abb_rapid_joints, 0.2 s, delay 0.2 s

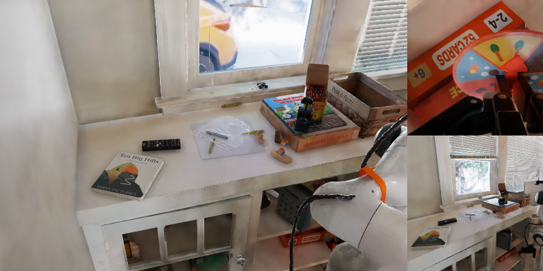R joints -80 75 4 -102 101 137 -128, 231 -435 -463, 72 -3 -70, 56 63 55, 12. Camera -165 555 714, 66 -49 -57, -60 -80 0
MoveAbsJ [-80.2,74.7,3.6,-101.7,100.7,137.3,-127.6], vmax, fine, tool0;
g_MoveTo 11.6;

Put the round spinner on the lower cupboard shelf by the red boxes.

MoveAbsJ [-79.9,74.6,3.5,-101.8,100.7,137.3,-127.4], vmax, fine, tool0;
g_MoveTo 0.4;
